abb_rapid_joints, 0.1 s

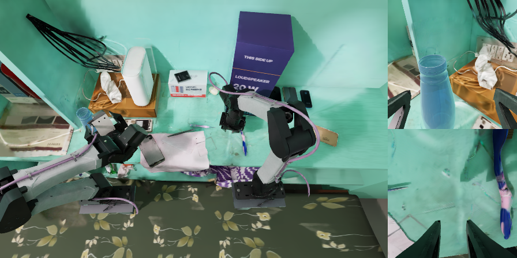R joints 20 97 59 -52 0 37, 266 -212 61, -1 0 -100, -30 -96 0, 27. L joints -48 57 30 -38 -84 -65, 232 302 226, 77 63 -10, 63 -78 0, 89. Camera -156 -25 875, 47 -3 -88, -3 -100 1
T_ROB_R: MoveAbsJ [20.2,97.5,59.4,-52.2,0.0,37.3], vmax, fine, tool0;
T_ROB_R: g_MoveTo 26.9;
T_ROB_L: MoveAbsJ [-48.3,56.7,30.2,-38.0,-83.8,-64.7], vmax, fine, tool0;
T_ROB_L: g_MoveTo 88.7;

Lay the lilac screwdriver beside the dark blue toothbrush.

T_ROB_R: MoveAbsJ [25.2,100.6,64.3,-53.6,-0.7,58.2], vmax, fine, tool0;
T_ROB_R: g_MoveTo 27.7;
T_ROB_L: g_MoveTo 89.3;
